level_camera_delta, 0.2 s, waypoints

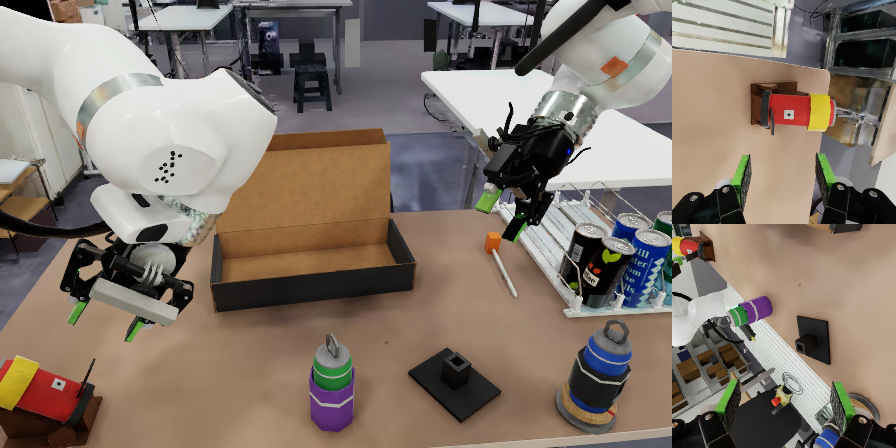R 240 373 612, -56 65 -51, 64 73 23, 84. L -285 407 437, -59 80 -11, -79 -60 -16, 60. Camera 564, 0 52 86, 100 0 0

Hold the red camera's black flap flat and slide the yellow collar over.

R514495485489512492499 L504510484498510506501
